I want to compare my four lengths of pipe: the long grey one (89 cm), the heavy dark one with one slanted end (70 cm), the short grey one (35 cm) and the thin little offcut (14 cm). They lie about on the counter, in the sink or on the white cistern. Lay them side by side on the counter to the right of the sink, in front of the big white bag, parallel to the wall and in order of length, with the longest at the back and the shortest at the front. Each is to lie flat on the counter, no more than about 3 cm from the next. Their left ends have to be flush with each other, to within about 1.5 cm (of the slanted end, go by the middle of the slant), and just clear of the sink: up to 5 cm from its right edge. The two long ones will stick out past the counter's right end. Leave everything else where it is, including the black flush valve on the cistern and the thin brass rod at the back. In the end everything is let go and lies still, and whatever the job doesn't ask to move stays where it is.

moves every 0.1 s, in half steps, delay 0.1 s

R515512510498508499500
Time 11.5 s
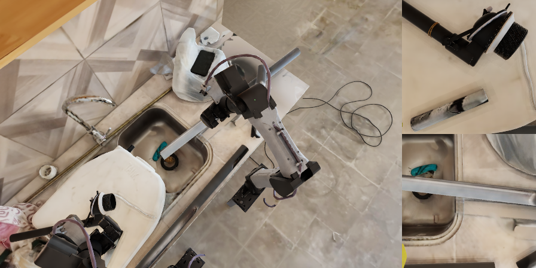C570 R513690343467588535570498571094 L419686243468589533570499571094

R530524520495514496500
R548536533494522495500
R555538540495528496500
R552538537495526496500
R552538537494526495500
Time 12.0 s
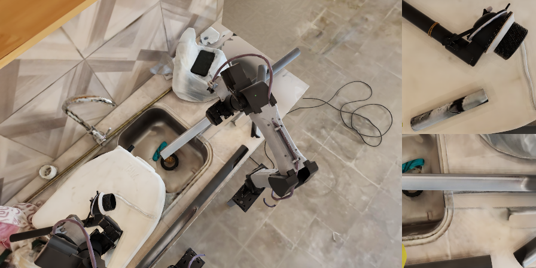C570 R520697347474591533578499562094 L419687243468589533570499571094

R557540541494528495500
R558544542494530495500
R560548544492532493500
R561546542491532495500
R560546541491532495500
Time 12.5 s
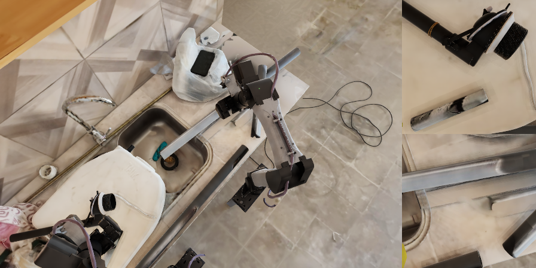C570 R531706355484593532588499547094 L419687243468589533570499571094

R561546542490532497494
R561546542490532497494
R561546542490532497500
R560548541490532497500
R561548542491534498500
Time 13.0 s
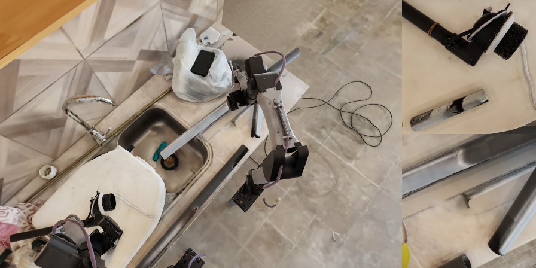C570 R543716363493596527596499528089 L419687243468589533570499571094

R561548539491534498500
R564550539489534498500
R563550541489534498500
R561546542491532498500
R541520535498524499500
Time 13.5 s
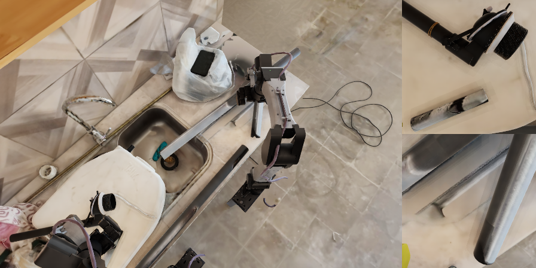C570 R555728370500598518600499507089 L419687243468589533570499571094

R538508535503522500500
R534502540506520500500
R539506541504520498500
R534506537501518498500
R531502535504516498500
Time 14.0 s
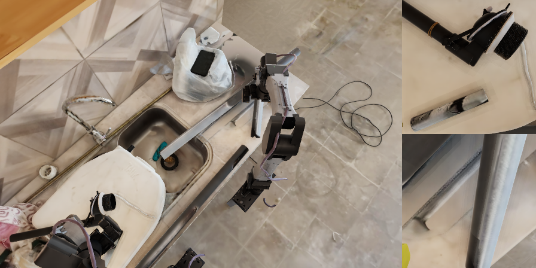C570 R561734373502599512600499495089 L419687243468589533570499571094

R524494531506514500500
R521492528506512500500
R521492531507510498500
R521494528506510500500
R522496527504512498500
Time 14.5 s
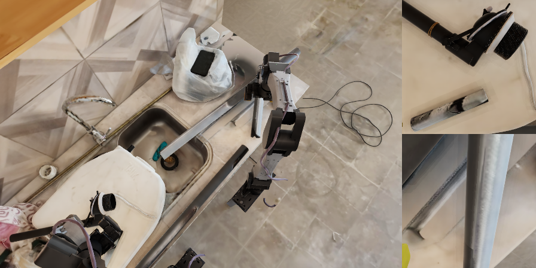C570 R564736375502599510599499490089 L419687243468589533570499571094

R522496530504512498500
R519492527507510498500
R516490522507508498500
R513486519507506498500
R510486519507504498500
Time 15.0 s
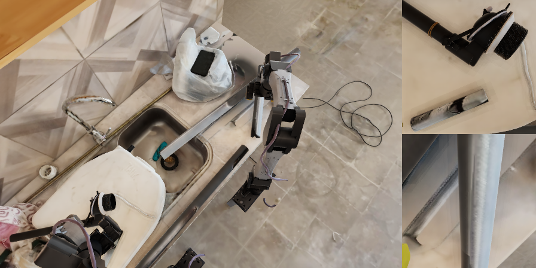C570 R566738377503600509599499486089 L419687243468589533570499571094

R511486520507504498500
R511486520507504498500
R508490515506504500500
R506496508
R502500504
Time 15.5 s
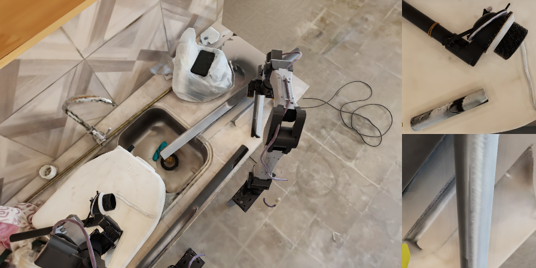C570 R567736379503599512599499485089 L419687243468589533570499571094

hold
hold
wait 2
R502522501500500500493
R503544500500500500493
R503570490496500499495
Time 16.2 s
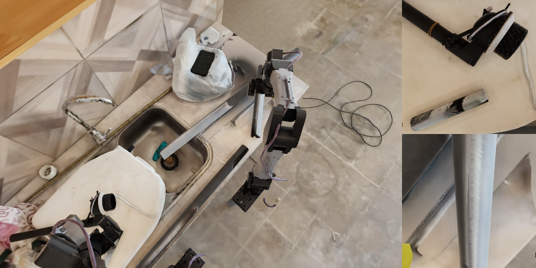C570 R567736380504599514599499484085 L419687243468589533570499571094

R502586473489500501500
R501578472486500501500
R501566472489500501500
R500556476492500501500
R498550475492498501500
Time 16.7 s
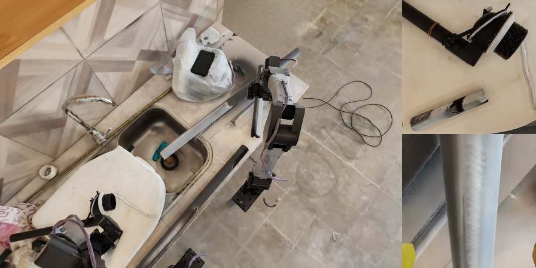C570 R568748382504599517599499483081 L419687243468589533570499571094

R498546475489498501500
R498542475489498501500
R498538475492498501500
R498536475492498501500
R497536473492498501500
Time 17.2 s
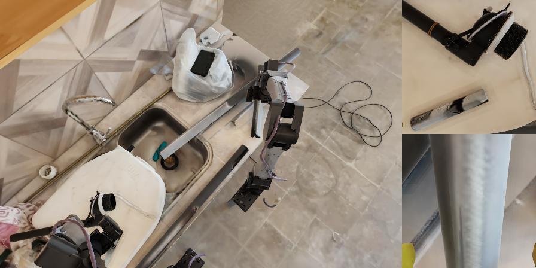C570 R568753382504599516599499483081 L419687243468589533570499571094

R498536475492498501500
R498532472489498501500
R497526473489498501500
R498522475492498501500
R498520475492498501500
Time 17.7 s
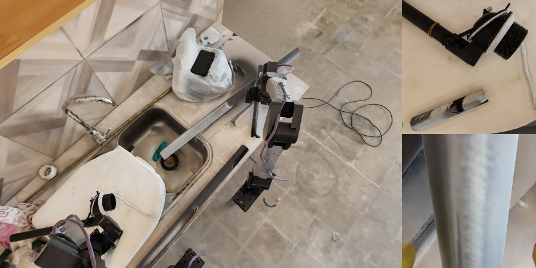C570 R568755382504599516599499483081 L419687243468589533570499571094

R498520475492498501500
R498518475492498501500
R499514480494498500500
R499508489
R500502494
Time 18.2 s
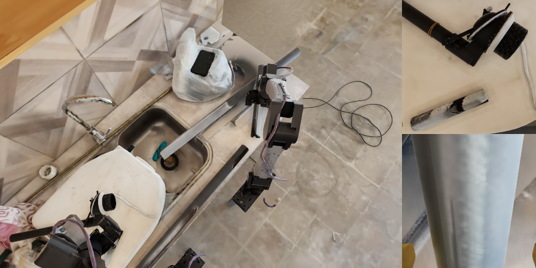C570 R568757379503599512599499483081 L419687243468589533570499571094

hold
hold
R500498500500500500460
R500498500500500500460
R500498500500500500460
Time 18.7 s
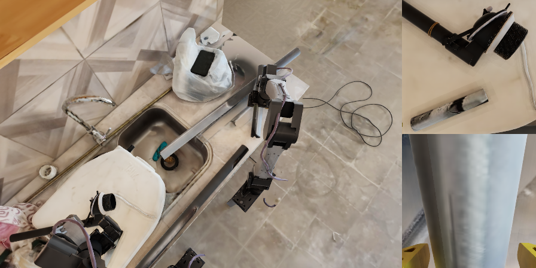C570 R568758379503599512599499484051 L419687243468589533570499571094

R500498500500500500460
R500498500500500500460
R500498500500500500460
hold
R502476501
R500454500
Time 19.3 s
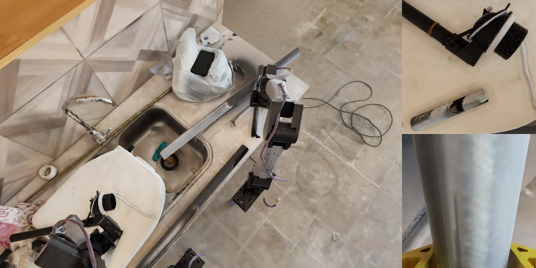C570 R568758379503599512599499484042 L419687243468589533570499571094

R490424499501508498490
R482398503506514500490
R465406501510530498490
R447424497513542498490
R433452482507550501490
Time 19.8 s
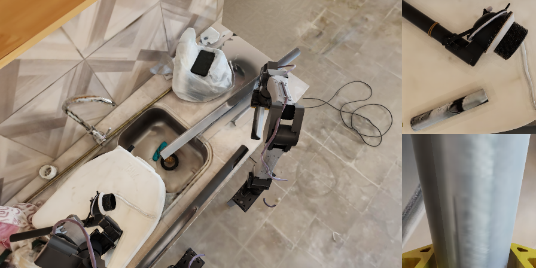C570 R567750373503600503598497478042 L419687243468589533570499571094

R431472470502556501490
R433490458497560503490
R436498455496560505490
R454496471499546504490
R460498476502540504490
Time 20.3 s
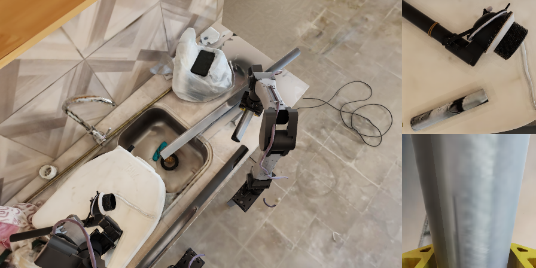C570 R553748366504600498586495449042 L419687243468589533570499571094

R462500480502534504490
R459504478502530504490
R462502486503526505490
R470494492506520505490
R477494499506514505490
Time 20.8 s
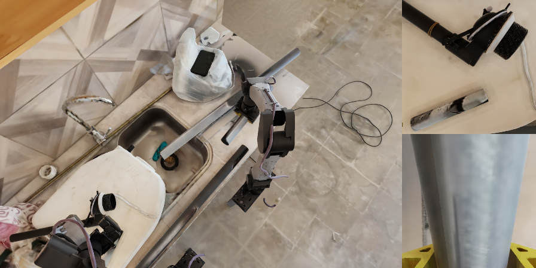C570 R548751361504600493576493435042 L419687243468589533570499571094

R479496503507510504490
R480502501507506504490
R482504500506506502490
R482504500505504504490
R482500503505504504490
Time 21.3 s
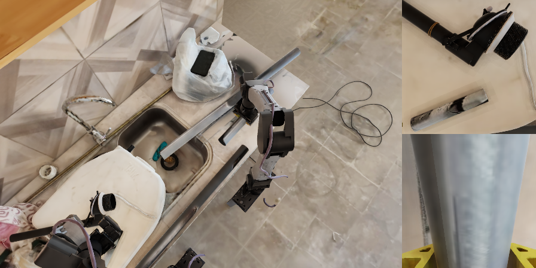C570 R547754360503600494572494431042 L419687243468589533570499571094

R483498501505504504490
R483496501
R483494501
R485492503
R483492504
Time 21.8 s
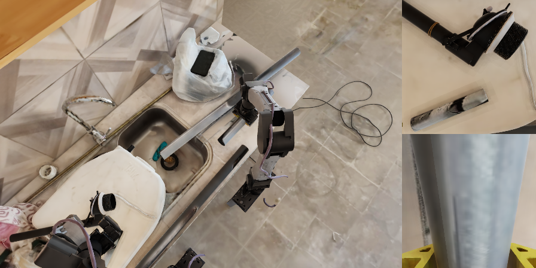C570 R547754360502600494571494430042 L419687243468589533570499571094

R485492503
R487492502
R493492502
R497492503
R499496502
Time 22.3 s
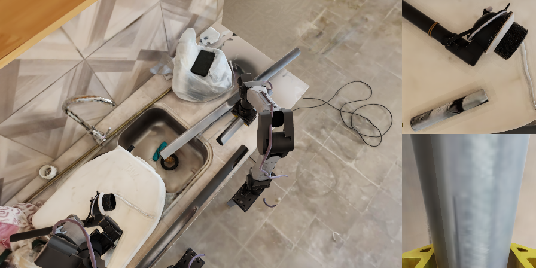C570 R545754360501600495571496430042 L419687243468589533570499571094

hold
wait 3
R499514502500498500490
R497526500
R497528497
R498530493
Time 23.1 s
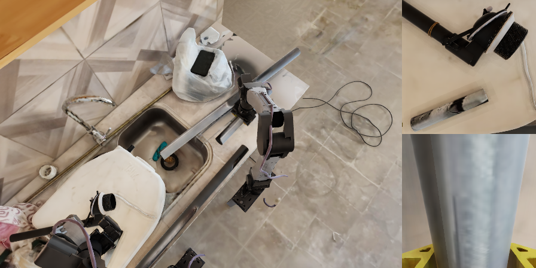C570 R544755361501600498571498430042 L419687243468589533570499571094

R500530494
R500532494494498498490
R501534493493498499490
R501530493491498498490
R502534491491498498490
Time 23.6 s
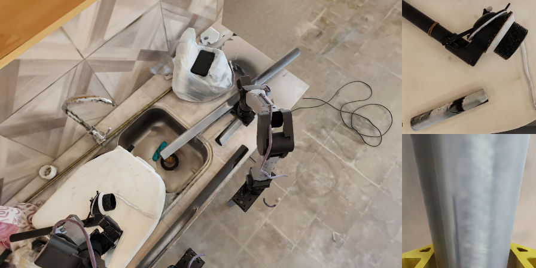C570 R544758361501600500571499430042 L419687243468589533570499571094

R504536493491498498490
R502534491491498498490
R503528490491498498490
R504524493491498498490
R504520493491498498490
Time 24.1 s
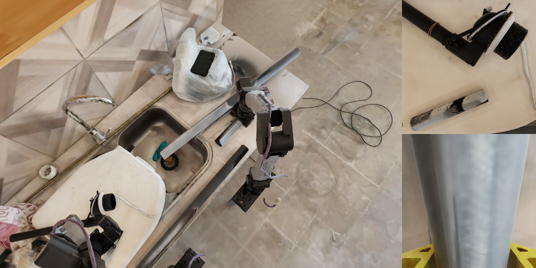C570 R544760361501600500571499430042 L419687243468589533570499571094

R504520493491498498490
R502520494491498498490
R504516495493498499490
R501508498
hold
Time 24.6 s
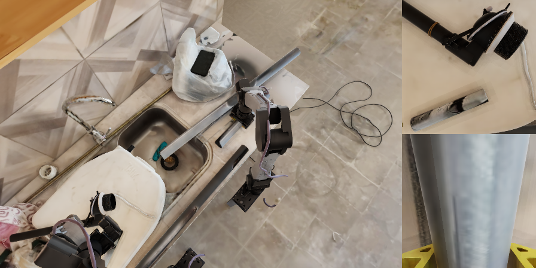C570 R544762360501600496571496430042 L419687243468589533570499571094

hold
hold
R502498504
R502498504
R502498504
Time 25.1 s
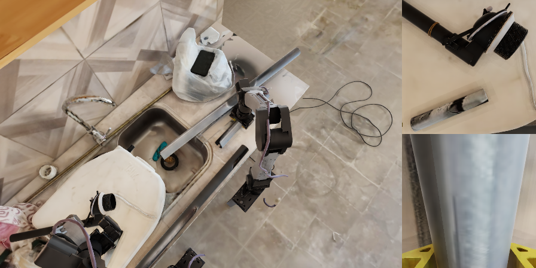C570 R544763360501600496572496431042 L419687243468589533570499571094

R502498504
R502498504
R502498504
R499498504
R499498504
R500498503
R500498503
hold
R500498503501502498514
R502498501501502498509
R500498500501502498507
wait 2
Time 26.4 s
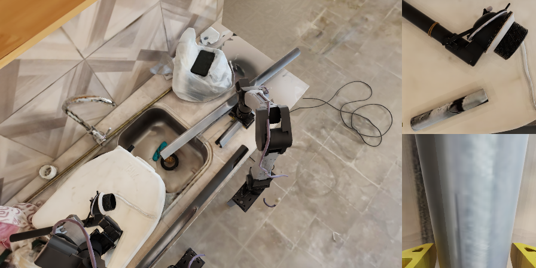C570 R544763360501600496572497431050 L419687243468589533570499571094

hold
hold
R500488497
R500474497
R499448502502500501514
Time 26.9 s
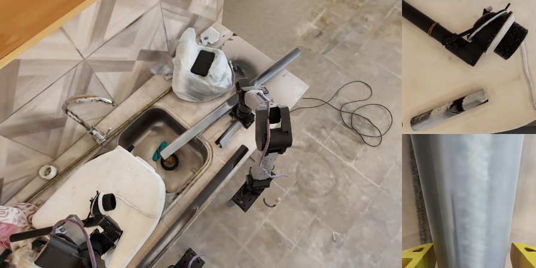C570 R544762360502600495572495431050 L419687243468589533570499571094

R498424509506500502514
R490404536520504499512
R479398558532508496505
R470416572540512490500
R467434572541516486500
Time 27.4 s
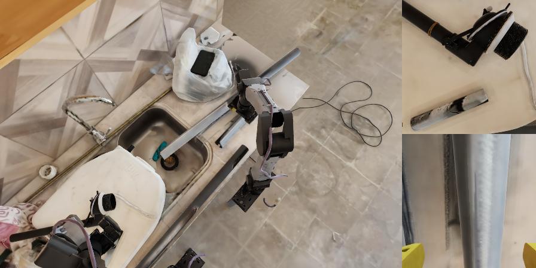C570 R543749365504600502570499429068 L419687243468589533570499571094

R480458551530514489500
R482466558532518488500
R479470567536520486500
R476492564533518486500
R483524551523516488500
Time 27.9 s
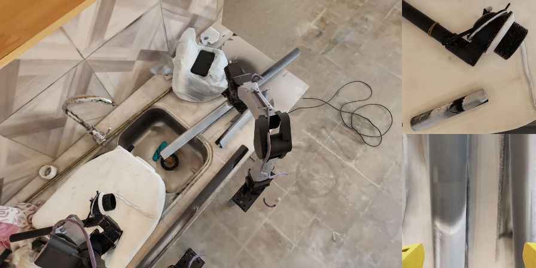C570 R536741378512596525565512425068 L419687243468589533570499571094

R495556527508512491500
R499572510499508492500
R500580494495504493500
R499578489492502493500
R499564486491500495500
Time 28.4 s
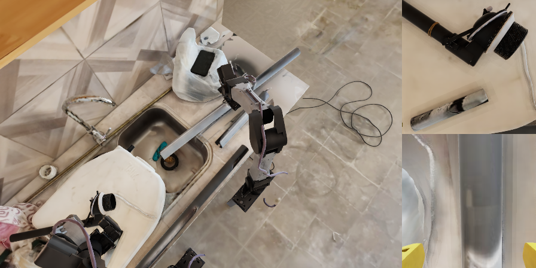C570 R534749386517593534560518422068 L419687243468589533570499571094

R500554487493500496500
R499548489493498496500
R499548486493498496500
R500548484493498496500
R500544484493498496500
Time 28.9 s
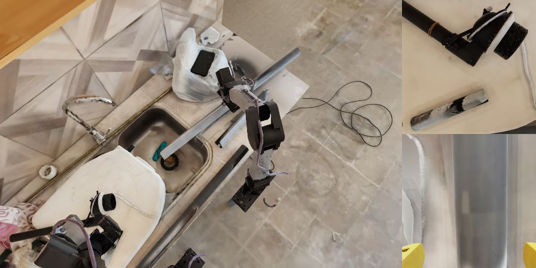C570 R533755386517593534560517422068 L419687243468589533570499571094

R500542484493498496500
R499542486493498496500
R500542484493498496500
R499538483493498496500
R500532482493498496500
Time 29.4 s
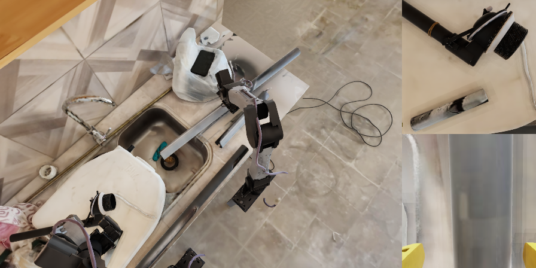C570 R533759387517593534560517422068 L419687243468589533570499571094

R500528482493498496500
R502526483493498496500
R502526483493498496500
R500522487494500498500
R501512493
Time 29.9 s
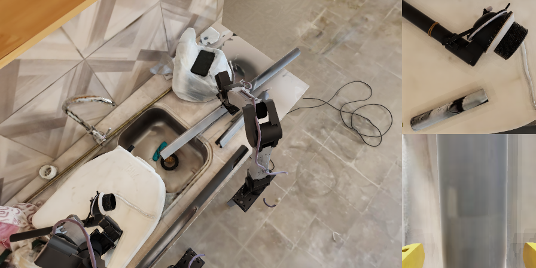C570 R533761385518593532561515422068 L419687243468589533570499571094

R500504497
hold
hold
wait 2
R500500500500500500460
R500500500500500500460
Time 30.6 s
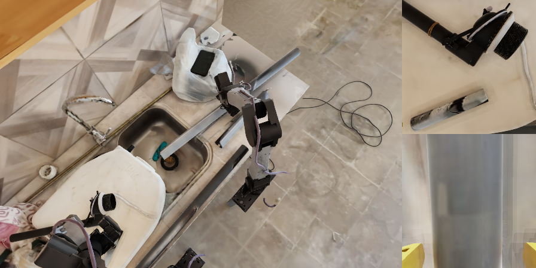C570 R533762384518593531561514422058 L419687243468589533570499571094

R500500500500498500460
R501500498498500499460
R501500498498500499460
R501500498498500499460
R510480498
